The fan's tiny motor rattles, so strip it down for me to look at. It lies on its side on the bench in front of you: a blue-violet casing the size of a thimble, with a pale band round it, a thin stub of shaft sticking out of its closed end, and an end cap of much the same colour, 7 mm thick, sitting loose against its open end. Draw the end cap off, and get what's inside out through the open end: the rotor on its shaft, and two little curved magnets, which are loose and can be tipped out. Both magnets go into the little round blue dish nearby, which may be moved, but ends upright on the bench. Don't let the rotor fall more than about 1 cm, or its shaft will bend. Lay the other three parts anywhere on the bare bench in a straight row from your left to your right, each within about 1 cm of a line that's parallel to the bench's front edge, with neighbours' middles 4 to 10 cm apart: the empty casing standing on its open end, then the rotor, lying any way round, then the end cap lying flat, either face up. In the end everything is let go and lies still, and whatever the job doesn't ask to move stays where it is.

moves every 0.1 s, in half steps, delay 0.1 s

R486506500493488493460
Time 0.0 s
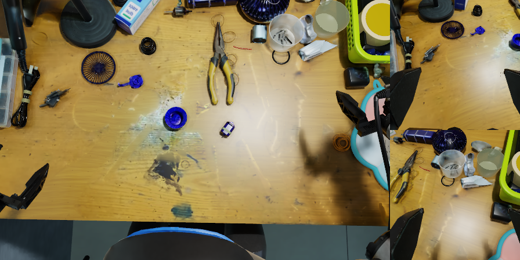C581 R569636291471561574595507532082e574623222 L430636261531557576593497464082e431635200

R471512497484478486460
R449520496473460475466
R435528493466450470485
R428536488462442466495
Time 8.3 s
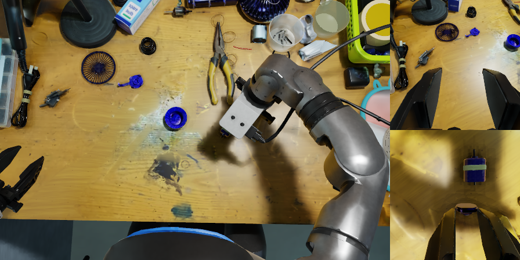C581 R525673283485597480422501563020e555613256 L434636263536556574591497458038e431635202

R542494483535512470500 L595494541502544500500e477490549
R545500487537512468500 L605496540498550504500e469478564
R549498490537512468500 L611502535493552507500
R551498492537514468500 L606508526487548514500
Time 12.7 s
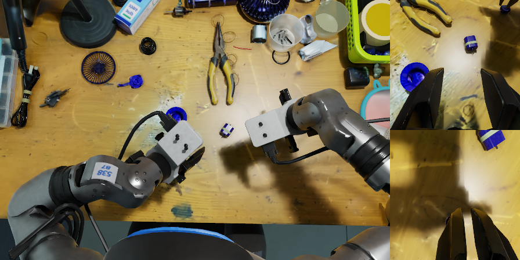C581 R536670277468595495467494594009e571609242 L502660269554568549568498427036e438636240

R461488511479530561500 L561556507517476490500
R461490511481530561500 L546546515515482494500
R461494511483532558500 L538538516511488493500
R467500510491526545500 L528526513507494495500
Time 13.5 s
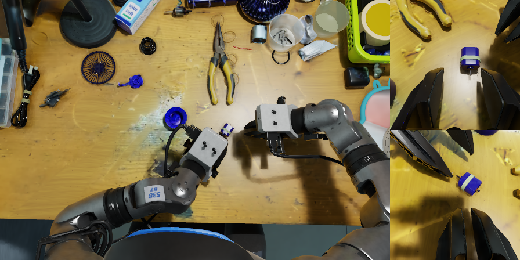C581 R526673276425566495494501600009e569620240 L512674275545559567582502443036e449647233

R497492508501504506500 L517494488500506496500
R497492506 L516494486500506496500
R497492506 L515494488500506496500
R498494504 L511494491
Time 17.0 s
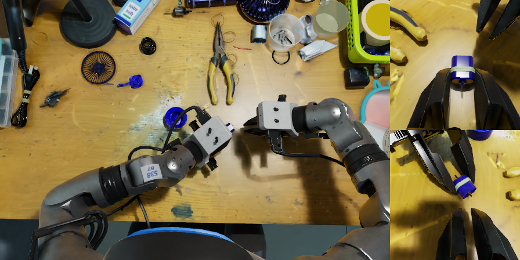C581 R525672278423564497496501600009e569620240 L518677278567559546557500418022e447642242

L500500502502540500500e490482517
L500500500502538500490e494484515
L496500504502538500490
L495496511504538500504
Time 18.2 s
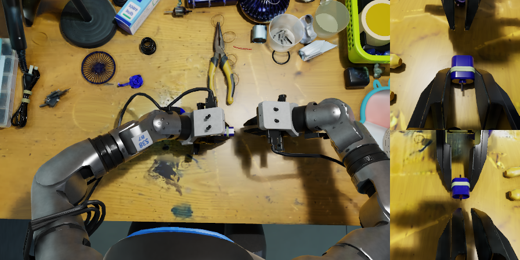C581 R525672278423564497496501600009e569620240 L518678276581558502504498400022e446634251

L499496508502500500504
L499496508
L499496506502498500490
L500496504
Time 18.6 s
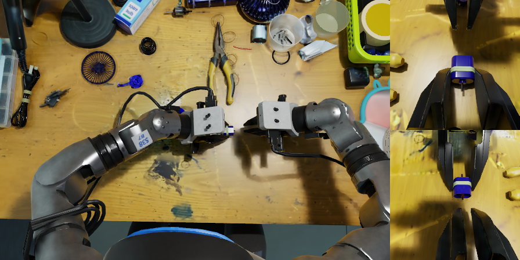C581 R525672278423564497496501600009e569620240 L518678277581559502504499400022e446634251

L500496502502500498504
hold
L498502500500500500490
L498502500
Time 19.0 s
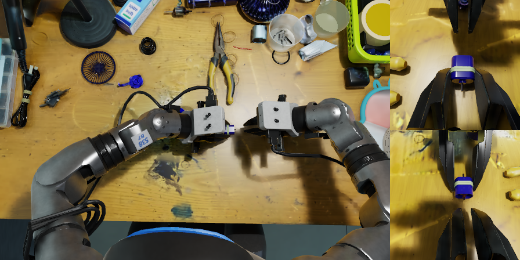C581 R525672278423564497496501600009e569620240 L518677277582558503504500400022e446634251

hold
R492506501 L498502500500500500504
R486512500
R482518498 L498502500500500500490
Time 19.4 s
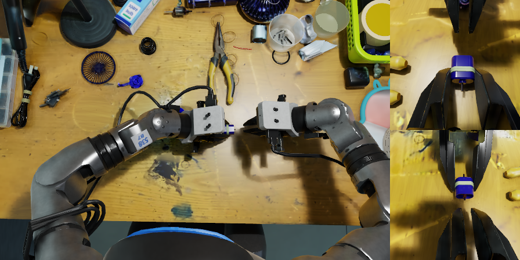C581 R525672278423564497496501600009e568620240 L518677277581558503504500400022e446634251

R482522498
R484522498
R486520498
R492514497
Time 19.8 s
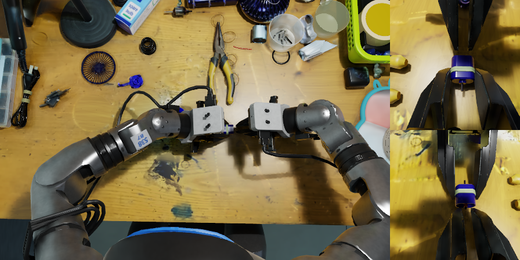C581 R521674278423563497496501600009e567622240 L518677277581558503504500400022e446634251

R498510498
R500506498
R500506498
R500506498
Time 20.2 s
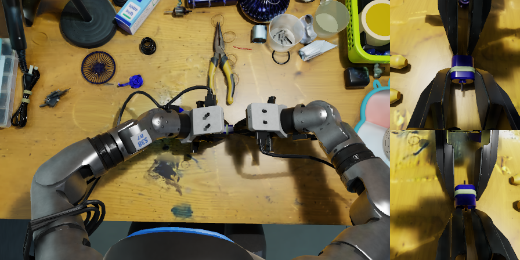C581 R521675278423564497497501600009e566623241 L518677277582558503504500400022e446634251

R500506498
R500504498
hold
hold
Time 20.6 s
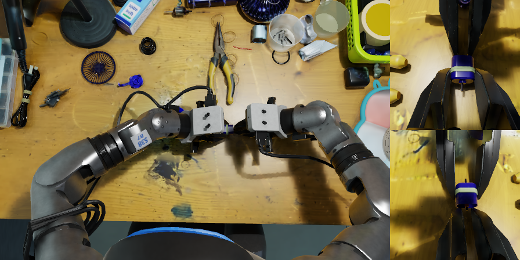C581 R521676277423564497496501600009e566623241 L518677277582558503504500400022e446634251

hold
hold
R498500500
R496500500
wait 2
R500500502500500500491
R500500502500500500491
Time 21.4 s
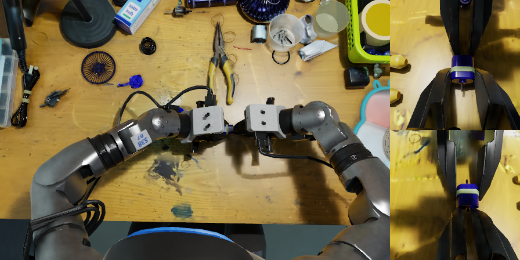C581 R520676277423564496496501600005e566623241 L518677277582558503504500400022e446634251

hold
L500500500500500500504
L502500500500500500490
L500500500500500500493
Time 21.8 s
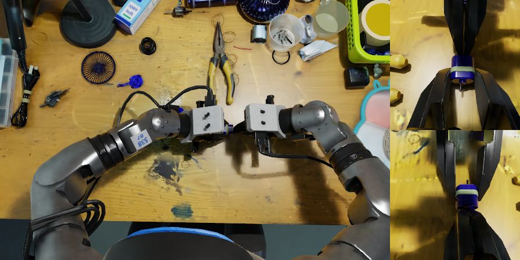C581 R520676277423564496496501600001e566623241 L518677277581558503504500400022e446634251

R508500501 L502500500500500500493
R514500500 L502500498500500500493
R520500502
R524498501
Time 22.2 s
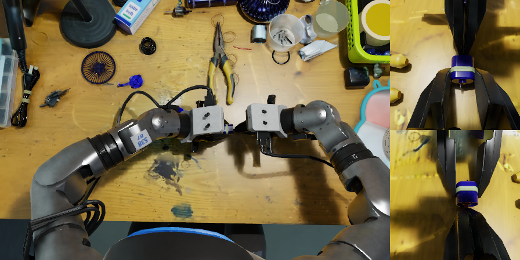C581 R521676278423564496496501600001e566623241 L518677277581558503504500400022e446634251

R530498503
R536498502
R536498502
R534498500
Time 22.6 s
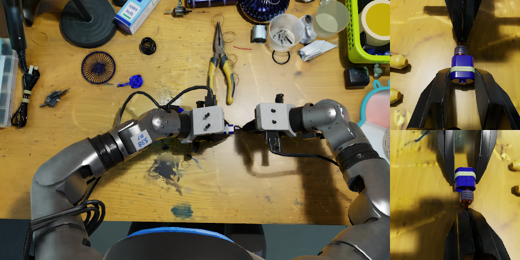C581 R526676278424565496495500600001e566623241 L518677277582558503504500400022e446634251

R522498501
R512500499
R504500500
hold
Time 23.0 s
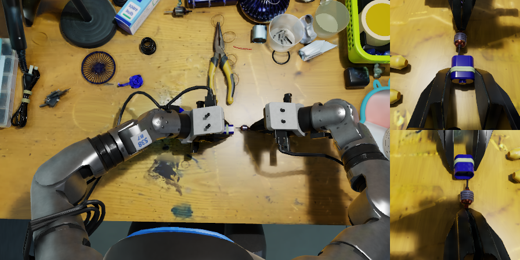C581 R529676278424565497496500600001e566623241 L518677277582558503504500400022e446634251

hold
hold
hold
hold
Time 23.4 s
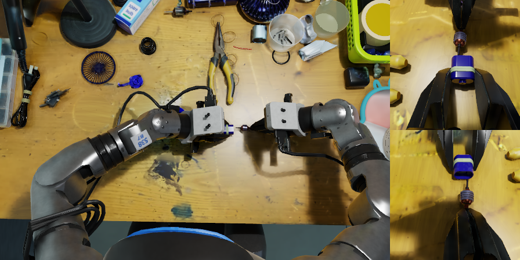C581 R529676278423564497496500600001e566623241 L518677277581558503504500400022e446634251

hold
R502502498 L492486501500500496490
R504504498 L486474504499500492490
R504506500 L471464507499500490490
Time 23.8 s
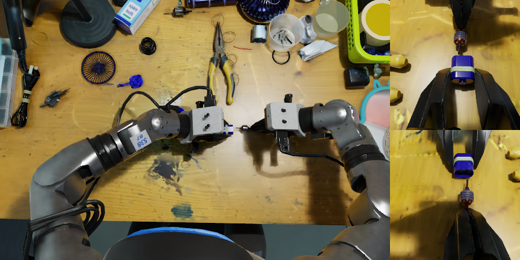C581 R530676278423564497496501600001e566623240 L517677277582558503504500400022e445633250

R504506502 L461460511501500488490
R504506500 L439472515501502492490
R504504502 L429482516500504496490
L420492521500504500490
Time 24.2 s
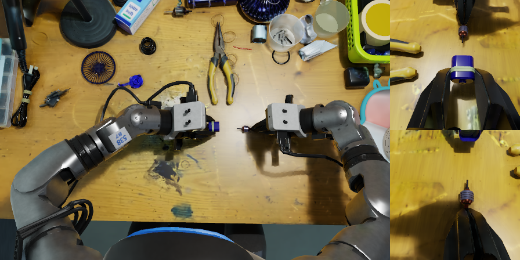C581 R530677278423564497497501600001e566624241 L508673278584555502502499400022e439630248

L416496522500502502490
L416496522500502502490
L418496524500502504490
L432496522e488498487
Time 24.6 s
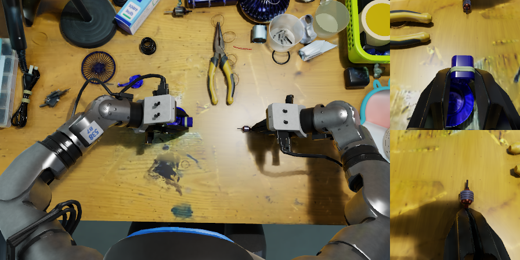C581 R530677278423564497497501600001e565624241 L495673281582557498499499400022e434628246

L444498519e493502489
L462496517504500502490
L475496513
L483496510
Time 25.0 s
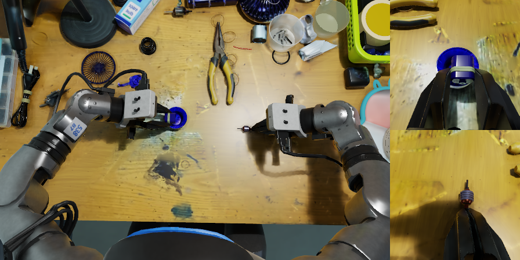C581 R530677278423564497497501600001e565624241 L487673282582557497498498400022e433628245

L489494509
L491494509
L491496509
L493496509
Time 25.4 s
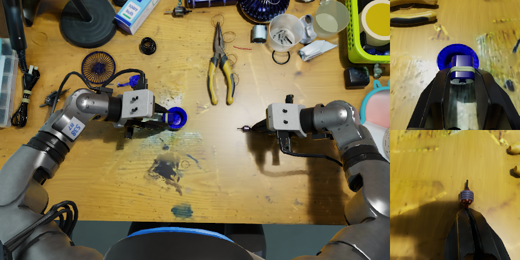C581 R530677278423564497497501600001e565624241 L486673283582557497498498400022e433627245

L495496507
L496496504
L498498502
hold
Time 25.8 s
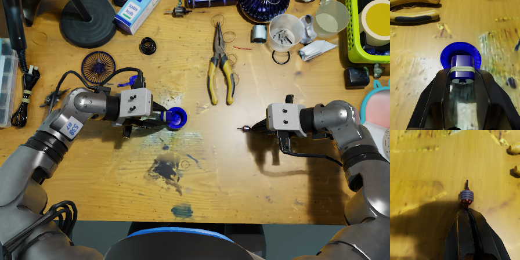C581 R530677278423564497497501600001e565624241 L485673283582558498498499400022e433627245

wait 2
R500500498500500500514 L500500502501504512490
R502500498500500500514 L498500502501508526490
R512488499500500500510 L496504500500512536504
R524476499 L496510496500512538490
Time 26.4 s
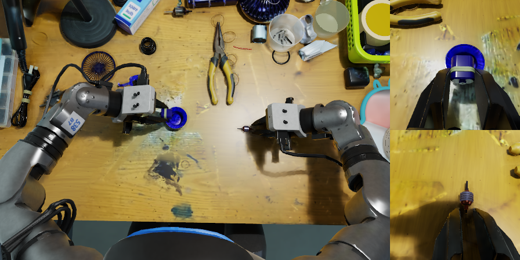C581 R531677278423564497496501600013e566624240 L485671285577564497495501400022e433625247

R541458503500514500500 L497512494500512538493
R550444510500530500500 L497512494501512540493
R552446512500548500500 L497512494503512540493
R536452514500554504500 L499512494502512538490
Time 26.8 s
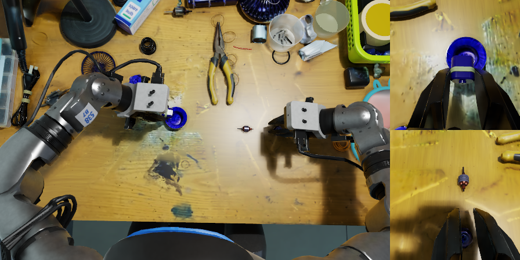C581 R539671278425567504506501600014e571618236 L485671285561579494487502401022e434621251

R536456518500560504500 L499510494502512538490
R537454520500562502500 L500510496502512538490
R537456520500562502500 L498510496503512540490
R537458520500562500500 L496510496505512540490
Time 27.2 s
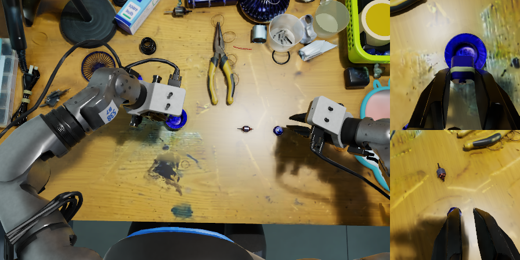C581 R547664280432568529540501592014e577609228 L486671285542590492479501402022e438618255

R526468517502548502500 L494508499503508528490
R519476512502534502500 L494508499500502514490
R509486507500518502500 L496506498
R509492505500510500500
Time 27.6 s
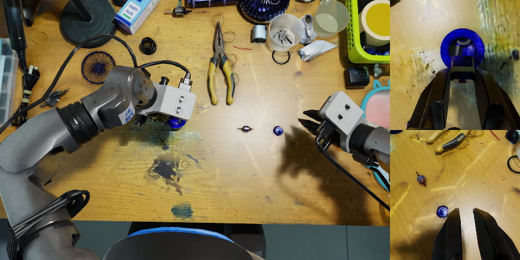C581 R551660282441567545562501579014e579602224 L485672285529595492474499403022e442616258

R504496504
R506496503
R504496502
R506496501
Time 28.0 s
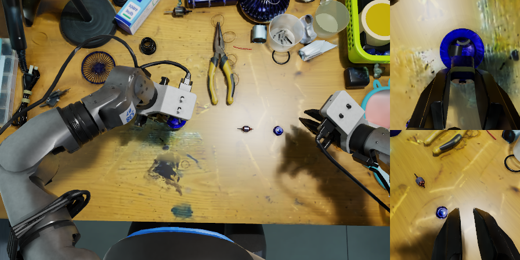C581 R552659282442567546563501577014e579601224 L485672285528596491474499403022e442616258

R504498502 L500500502502500500504
L500500502502500500490
L500500500500500500493
L512490497503506508493
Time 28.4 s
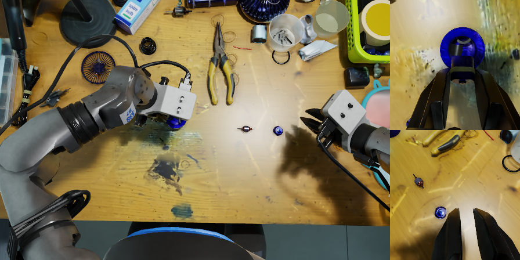C581 R552659282443567547564501577014e579601224 L485672285528596492475499403022e442616259

L524480495506512515493
L545480489512520531490
L558490483517522540490
L564500480520524548490
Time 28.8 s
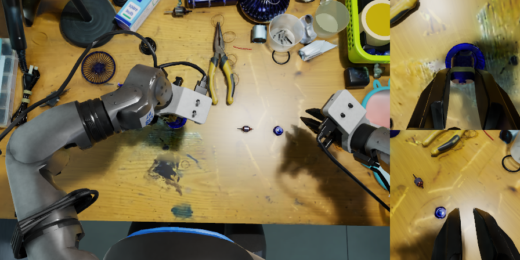C581 R552659282443567547564501577014e579601224 L492669284517598495465501406022e449614262

L557506485522522550490
L555510488524520550490
L549512492526518549490
L532518500523512544490
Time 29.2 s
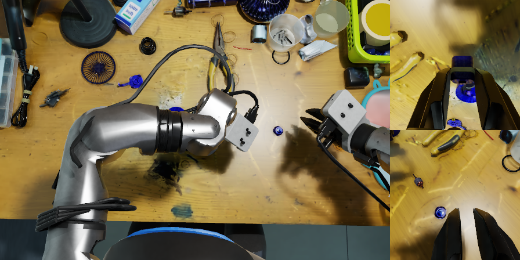C581 R552659282443567547564501577014e579601224 L506669279490599507447500415022e471611265

L519522506522506538490
L501528512520500530490
L497532512519498526490
L491532511517498522504
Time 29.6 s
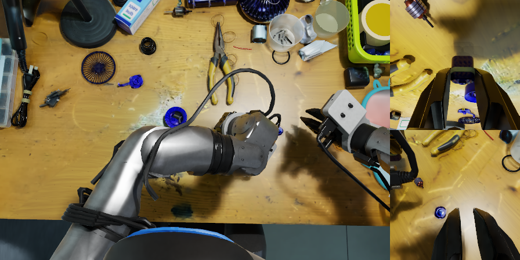C581 R552659282443567547564501577014e579601224 L511673278471594519442499418022e488613259

L491530509514498520500
L491518511510498513490
L491508511507500507490
L491502509502500504504
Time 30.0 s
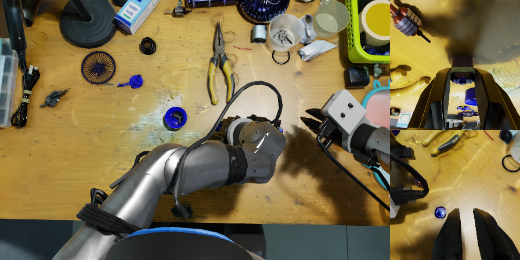C581 R552659282443567547564501577014e579601224 L511677278462589525443499418022e493617254

L495504505
L495504505502500504490
L495502505
L496502500500500502504
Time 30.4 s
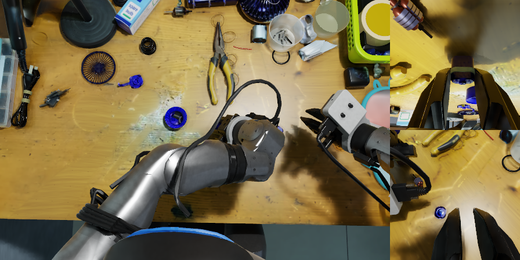C581 R552659282443567547564501577014e579601224 L510677279461589525443499418022e493617254

hold
L500502498500500500490
hold
L498502498500500500504
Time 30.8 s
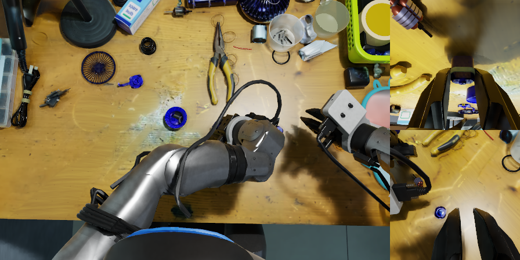C581 R552659282443567547564501577014e579601224 L510677279461588526443499418022e493617254

hold
L498502498498500500490
hold
L498502500500500500516
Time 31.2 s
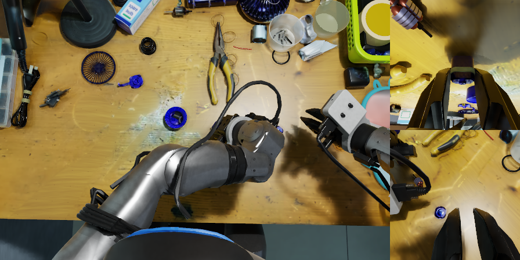C581 R552659282443567547564501577014e579601224 L510677279461588526443500418022e493617254

L500502500500500500517
L500500500500500500512
L500496504
L502496502
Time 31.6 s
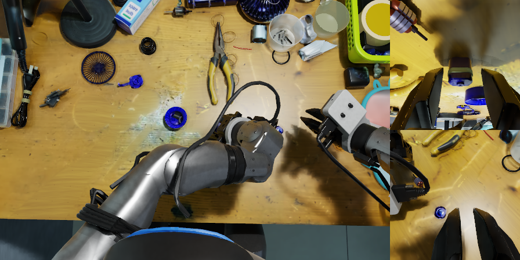C581 R552659282443567547564501577014e579601224 L510678279461588525443498418037e493618254

L502496502
L502496502
L502484502493500489500
L500470500486500480500
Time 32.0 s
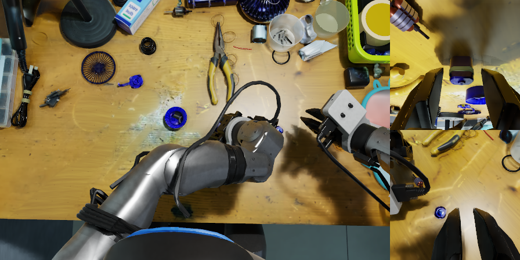C581 R552659282443567547564501577014e579601224 L510677279461589526443499418037e491617255

L496458496478498462500
L496454486470498453500
L480460484467490441500
L470466485468486435500
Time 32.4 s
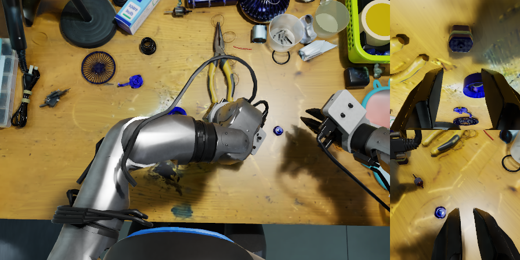C581 R552659282443567547564501577014e579601224 L505671281478597513447499415037e477612263

L460474483470484431500
L458474485472484431500
L456470487478480430500
L453466491480476430500
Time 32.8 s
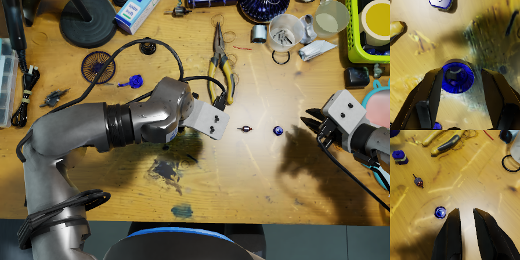C581 R552659282443567547564501577014e579601224 L493669279514599493462499407037e450613262

L447464496486466431500
L442462501492460434500
L436460503500452444500
L432458506504446449500e434486401
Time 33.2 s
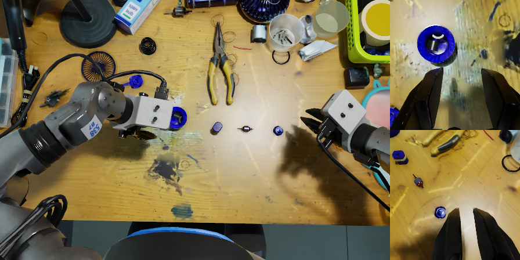C581 R552659282443567547564501577014e579601224 L479667277549587491486497401037e430615248

L439460509507448459500e452480415
L447460514510452467500
L466460520511466477500
L478472515508476483500
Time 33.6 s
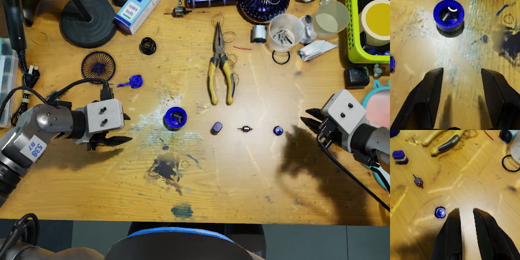C581 R552659282443567547564501577014e579601224 L467664276565576509517497401037e421612233

L493480511507488489500
L497486506505494493500
L501488506
L498490504
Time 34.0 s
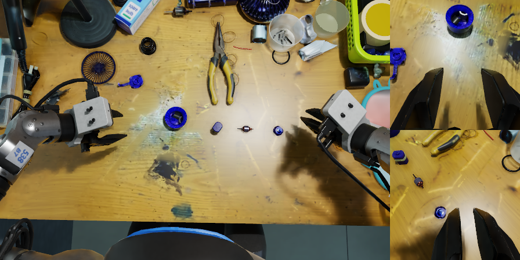C581 R552659282443567547564501577014e579601224 L465663277568571516524498403037e420610231

L498492504
L498492504
L500494502
hold
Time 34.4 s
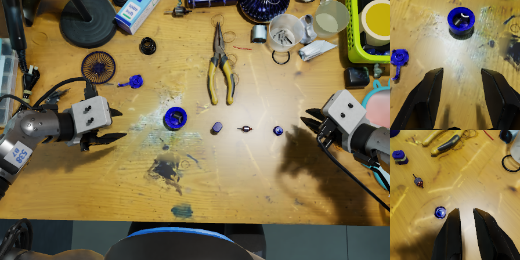C581 R552659282443567547564501577014e579601224 L465662278569571517524499403037e420610231

hold
hold
hold
hold
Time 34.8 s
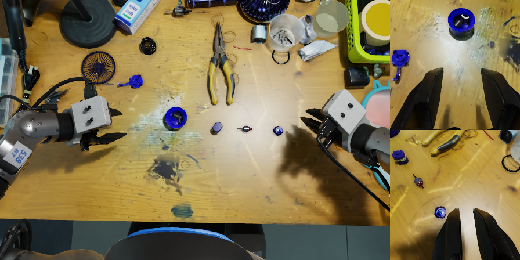C581 R552659282443567547564501577014e579601224 L465661278569571517525499403037e420610230

hold
hold
hold
hold
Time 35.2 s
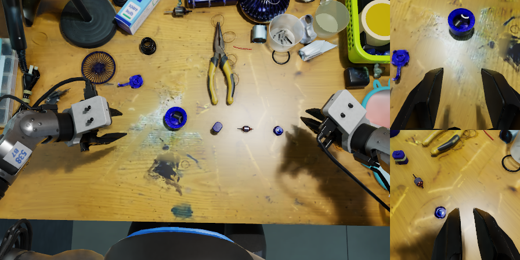C581 R552659282443567547564501577014e579601224 L465661278569571517525499403037e420610230

hold
hold
hold
hold
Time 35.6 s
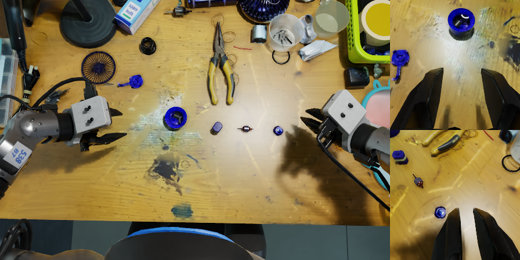C581 R552659282443567547564501577014e579601224 L465661278569571517525499403037e420610230

hold
hold
